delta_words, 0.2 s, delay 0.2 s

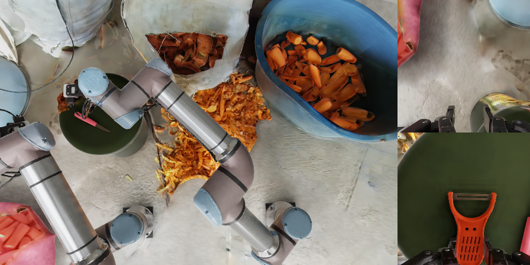R -361 992 343, -29 94 17, -49 1 -87, 39. L -566 926 144, 0 100 1, 2 -1 100, 42. Camera 1345, 1 98 21, 100 -1 0

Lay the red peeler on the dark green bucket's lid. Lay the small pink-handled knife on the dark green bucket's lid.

R left 1 down 1 away 1 tipaway 0 close 39 L right 0 tipaway 0 open 1
